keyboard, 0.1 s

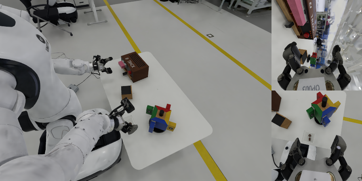R -29 648 308, 62 67 42, 57 -1 -82, 110. L -185 685 800, 93 17 33, 16 -99 7, 109. Camera 865, 0 78 62, 100 0 0

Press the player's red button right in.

L> a7 r6 w1 z2
